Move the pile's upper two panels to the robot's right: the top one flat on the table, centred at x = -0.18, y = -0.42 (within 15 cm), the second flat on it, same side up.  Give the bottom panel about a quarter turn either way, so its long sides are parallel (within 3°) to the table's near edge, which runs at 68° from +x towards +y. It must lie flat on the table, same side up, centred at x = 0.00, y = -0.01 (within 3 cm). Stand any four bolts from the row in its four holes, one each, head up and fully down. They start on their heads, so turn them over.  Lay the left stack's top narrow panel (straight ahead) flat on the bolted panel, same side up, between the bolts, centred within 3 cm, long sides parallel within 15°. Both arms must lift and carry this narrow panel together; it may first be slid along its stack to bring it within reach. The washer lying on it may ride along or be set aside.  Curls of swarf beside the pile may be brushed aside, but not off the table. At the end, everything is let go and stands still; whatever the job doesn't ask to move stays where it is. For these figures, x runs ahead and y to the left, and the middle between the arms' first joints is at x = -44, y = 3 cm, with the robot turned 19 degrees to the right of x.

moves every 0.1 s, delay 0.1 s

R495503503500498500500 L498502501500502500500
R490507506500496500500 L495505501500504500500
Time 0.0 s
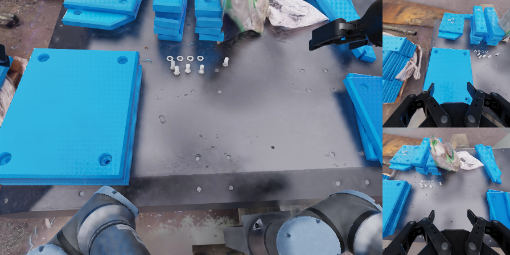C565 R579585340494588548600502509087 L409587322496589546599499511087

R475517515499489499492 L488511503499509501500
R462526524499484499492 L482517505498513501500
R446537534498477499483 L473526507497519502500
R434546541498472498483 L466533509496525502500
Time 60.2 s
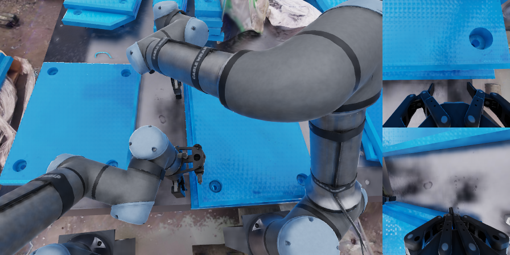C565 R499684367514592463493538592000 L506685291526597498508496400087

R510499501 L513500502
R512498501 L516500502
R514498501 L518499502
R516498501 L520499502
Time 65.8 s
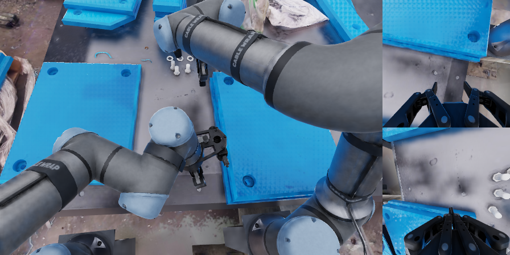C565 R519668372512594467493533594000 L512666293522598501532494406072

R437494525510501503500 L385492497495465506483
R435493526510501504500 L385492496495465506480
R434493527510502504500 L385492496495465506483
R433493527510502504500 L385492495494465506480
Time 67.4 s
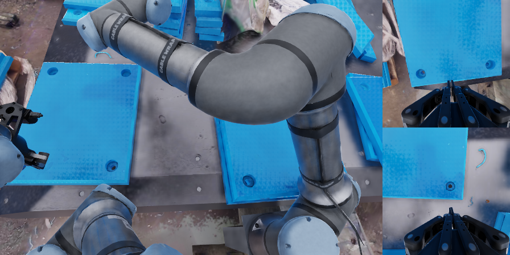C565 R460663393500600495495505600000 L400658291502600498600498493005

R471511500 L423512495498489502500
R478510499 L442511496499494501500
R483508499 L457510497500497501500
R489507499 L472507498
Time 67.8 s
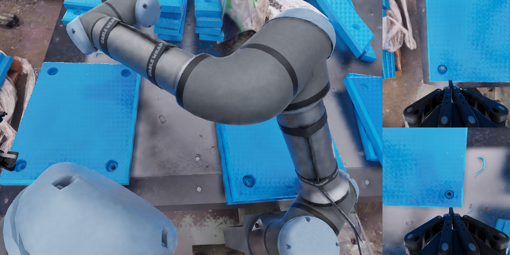C565 R453665393500600496495504600000 L381661290500600496600500504000

R493505499 L483504499
R496504499 L490501500
R498503499 L495500500
R498503499 L497499500
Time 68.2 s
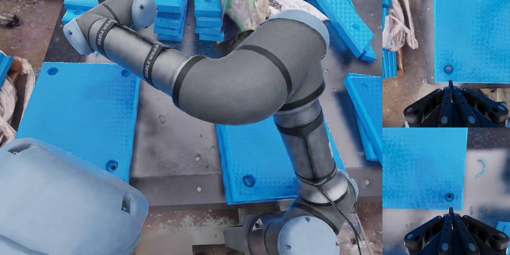C565 R451666393500600496495504600000 L376662290500600496600501505000

R499503499 L498499500
R499502500
hold
hold
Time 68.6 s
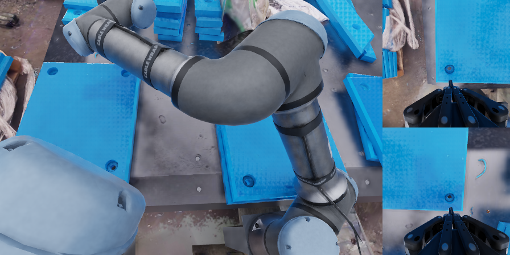C565 R451667393500600496495504600000 L376662290499600496600501505000

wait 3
R499503500 L501503502
R497506499 L501506505
R492512499 L500512510
R488518499 L500517514
R485523498 L500522516
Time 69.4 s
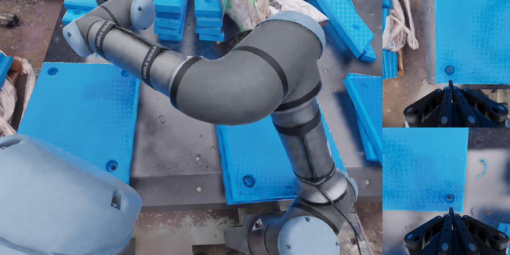C565 R450668393500600495495505600000 L376663291499600496600501505000

R484526498 L500526517
R486526498 L500526514
R489526499 L500526511
R493523499 L501524506
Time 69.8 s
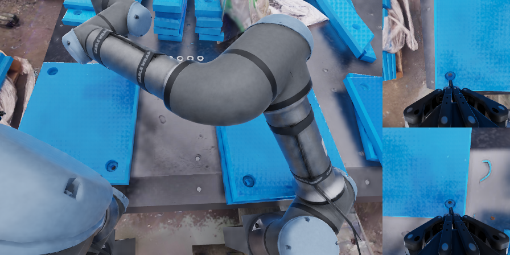C565 R447674392500600495495505600000 L375669295499600496600501505000

R496521499 L501521503
R498519499 L501519501
R500518498 L501518500
R500516499 L501516500
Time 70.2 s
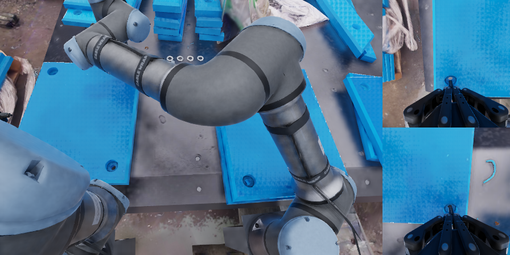C565 R445679392500600496495504600000 L375674296499600496600501505000

R500514499 L501515500
R500511499 L501511500
R500507499 L501507500
R500505499 L501504500
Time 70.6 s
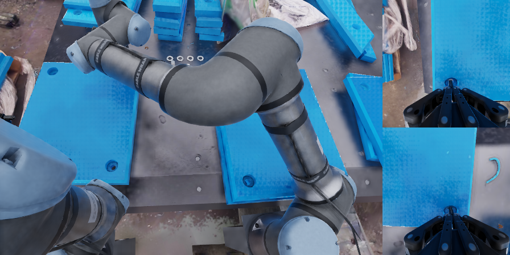C565 R445682392500600496495504600000 L375677296499600496600501505000

R500503499 L501503500
R500502499 L501502500
L501502500
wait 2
R502500498 L499500501
R503500496 L497500502
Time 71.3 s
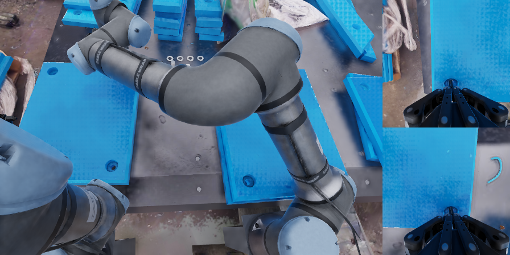C565 R445683392500600496495504600000 L375678296499600496600501505000

R506499493 L493500504
R508497490 L490499506
R510495487 L486499508
R513495484 L485499510
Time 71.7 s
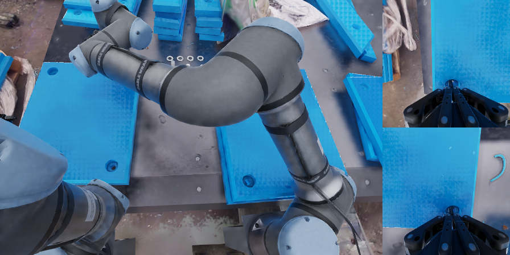C565 R447684391500600496495505600000 L375678297500600496600500505000

R514496481 L483498512
R515496481 L483498513
R515496481 L483498515
R515496480 L483499515
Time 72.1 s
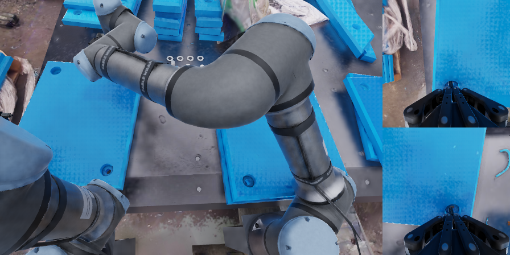C565 R450683387500600496495504600000 L371678299500600496600500505000

R514496480 L483499515
R514496480 L484499515
R513496479 L484498515
R513496479 L484498516
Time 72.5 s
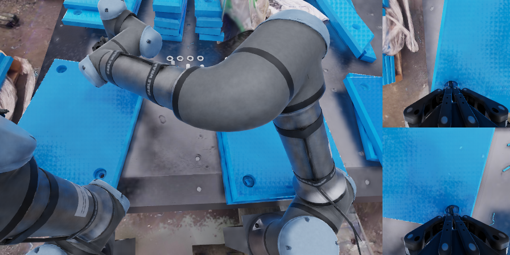C565 R454683383500600496495504600000 L368679302500600496600500505000

R513496478 L484498516
R513496479 L485499516
R512496478 L486499516
R512496478 L486499517
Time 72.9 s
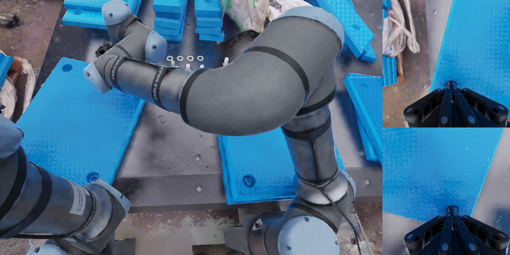C565 R457683378500600496495504600000 L364678305500600496600501505000

R511496477 L487499517
R511496478 L487499517
R511496477 L487499517
R510496477 L488499518
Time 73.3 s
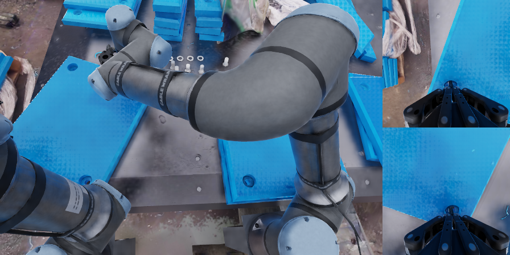C565 R461683373501600496495504600000 L361679309500600496600501505000

R510496477 L488499518
R509496477 L489499518
R509496477 L490499518
R509496477 L491499518
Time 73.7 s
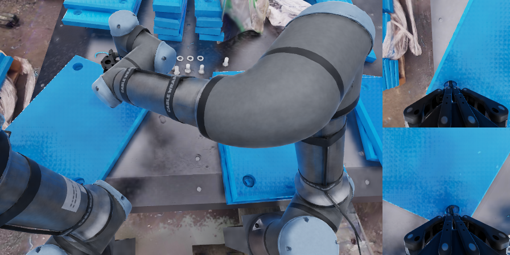C565 R464682368501600496495504600000 L358679313500600496600501505000

R509496477 L492499519
R509496477 L493499518
R509496477 L494499519
R510496477 L495499519
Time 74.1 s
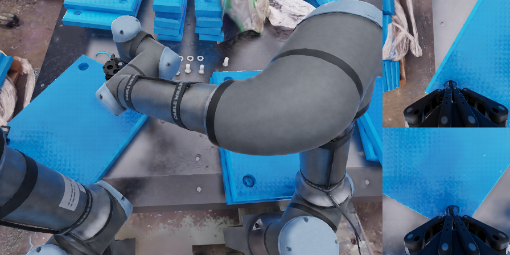C565 R466682362501600496495504600000 L356679317500600496600501505000

R510496477 L496499519
R510496477 L497499519
R510496477 L498499519
R510496477 L499499519
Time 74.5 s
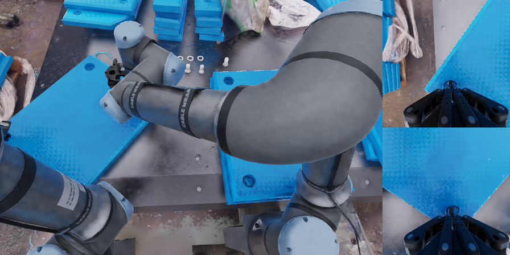C565 R469682357500600496495504600000 L355679321500600496600501505000

R510497477 L500499519
R509497477 L501500519
R509497477 L502500519
R509497477 L503500520
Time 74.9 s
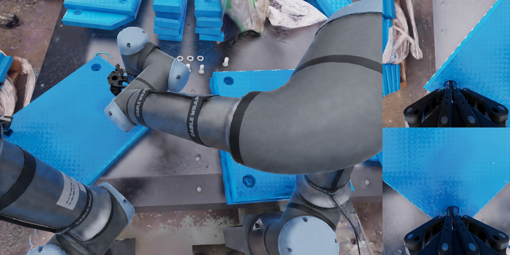C565 R471681352501600496495504600000 L356679325500600496600501505000

R509496477 L503499520
R509496477 L504499520
R509496477 L505499520
R509496477 L506499520
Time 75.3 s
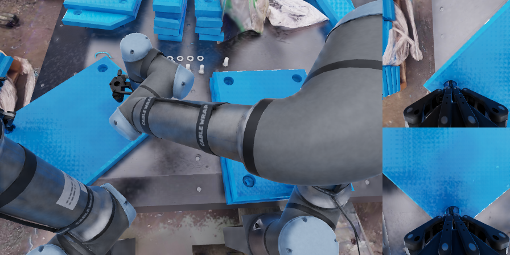C565 R474681347501600496495504600000 L356679330499600496600501505000

R509497477 L507499521
R508497478 L507499521
R508497478 L508500521
R508496477 L509500521
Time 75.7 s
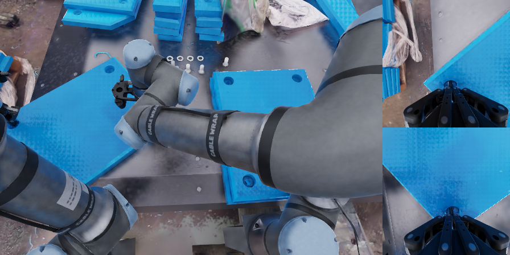C565 R476681341501600496495504600000 L358680334499600496600501505000

R508496477 L510500521
R508496477 L510500521
R508496477 L511500521
R508497477 L512499521
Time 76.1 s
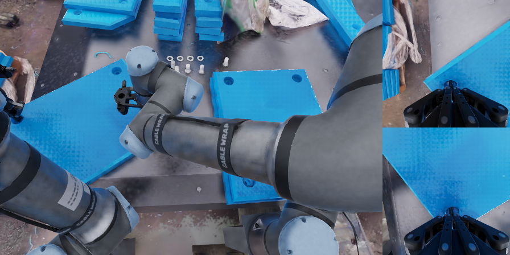C565 R479681336501600496495504600000 L360680339499600496600501505000

R508497477 L513499521
R508497478 L513499521
R507497478 L514500521
R507497479 L515500521
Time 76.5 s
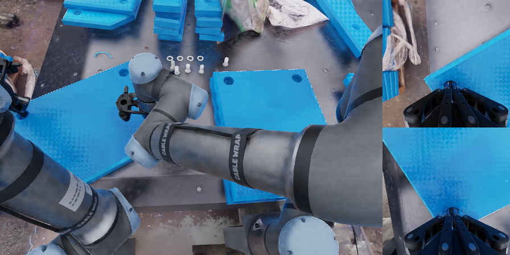C565 R481681331501600496495504600000 L363680344499600496600501505000

R507497479 L515500520
R507497479 L515500520
R507497480 L516499520
R506497480 L517499519
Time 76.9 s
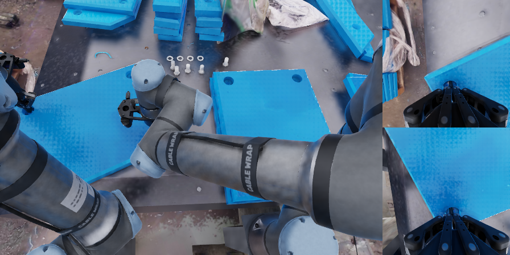C565 R483680326501600496495504600000 L366680348499600496600501505000

R506497481 L517499519
R505497482 L517499519
R504497483 L518500518
R504497483 L519500518
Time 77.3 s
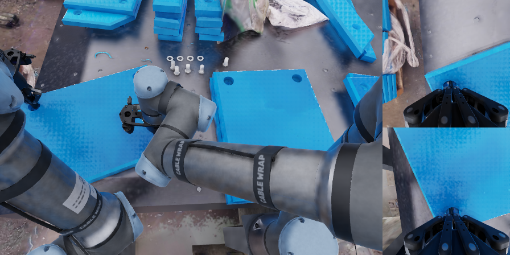C565 R485680321501600496495504600000 L370680353499600496600501505000

R504497483 L519500518
R504497483 L519500517
R504497484 L520500517
R505497484 L520500517
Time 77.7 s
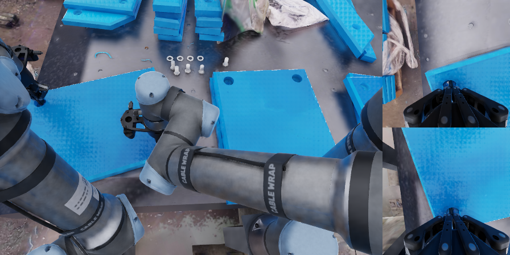C565 R486680317501600496495504600000 L374680357499600496600501505000

R505497485 L520500517
R505497485 L520500516
R505497486 L520500516
R504497486 L521500516
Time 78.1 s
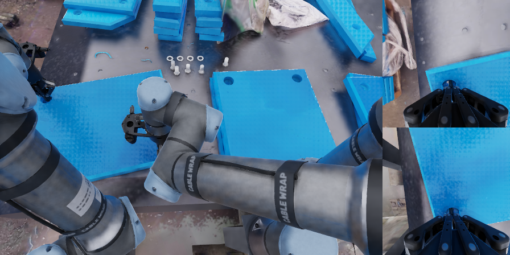C565 R487680313501600496495504600000 L379681360499600496600501505000

R504497487 L521500515
R503497488 L521500515
R503497488 L522500515
R503497489 L522500515
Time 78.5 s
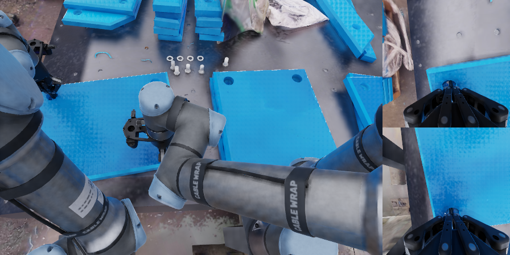C565 R489680310501600495495505600000 L383681364499600496600501505000

R503497488 L523500515
R503497489 L522500514
R508498492 L523500512
R512498495 L524499509
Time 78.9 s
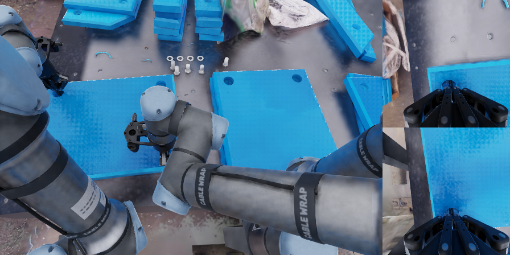C565 R490679307501600495495505600000 L388681367499600496600501505000

R517498497 L525500506
R519498499 L525500505
R520498501 L526500503
R521498502 L527500502
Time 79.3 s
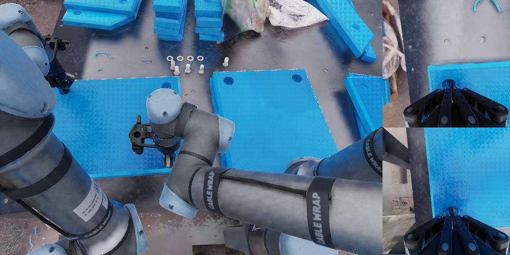C565 R493679306501600495495505600000 L393681369499600496600501505000

R521498503 L527499502
R521498503 L526499501
R521498504 L526499501
R521498504 L526499501
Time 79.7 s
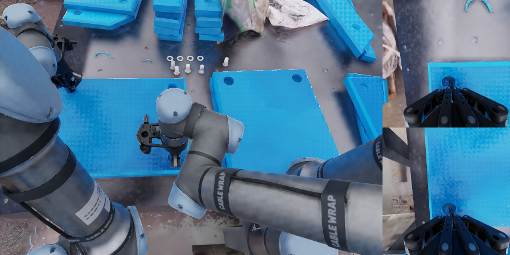C565 R498679306500600495495505600000 L399681370499600496600501505000

R522498504 L527499501
R523498504 L527499501
R524498503 L527499501
R524498503 L527499501
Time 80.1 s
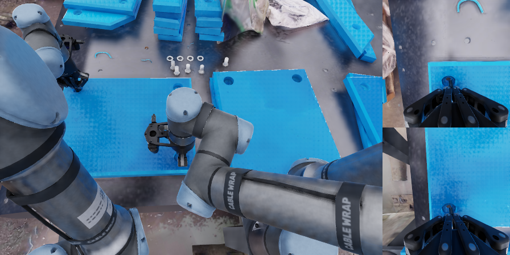C565 R504679307500600495495505600000 L405681370499600497600501505000

R524498503 L527499501
R524499503 L526499501
R524499503 L526499501
R524499503 L526499501
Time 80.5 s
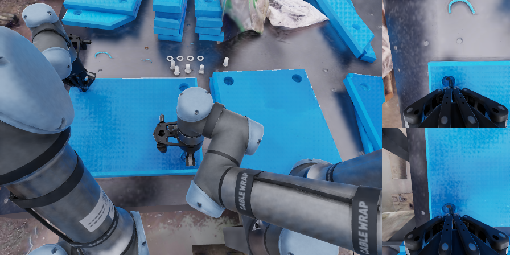C565 R509679307500600495495505600000 L410681371499600497600501505000

R524498503 L527499501
R524498503 L526499501
R517494502 L518495501
R511490501 L510491502
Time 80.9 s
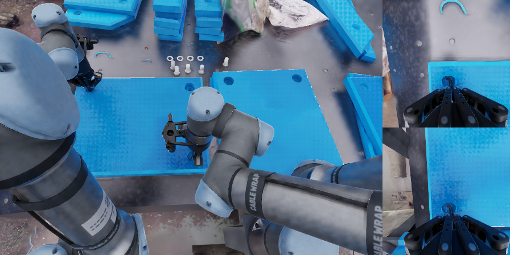C565 R515679308500600495495505600000 L416681371499600497600501505000

R505476501 L504476503
R501462501 L499462504
R499450502 L497449505
R497441504 L496440505
